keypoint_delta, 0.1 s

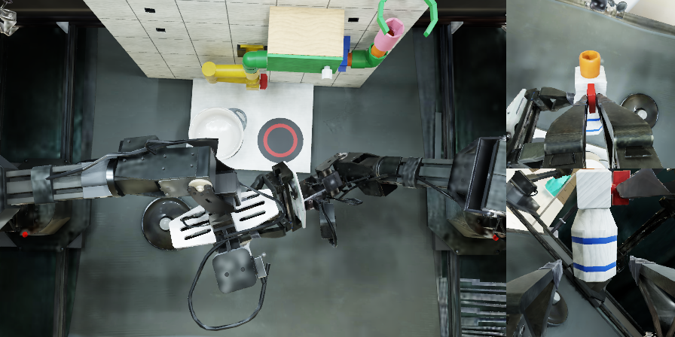R -23 755 -24, -86 -19 -47, -19 -73 66, 68. L -34 679 -59, 13 86 -49, -95 -3 -31, 7. Camera 949, -1 100 9, 100 1 0

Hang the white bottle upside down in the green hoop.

R491497496500503497499497503 L497489498512498498499497494
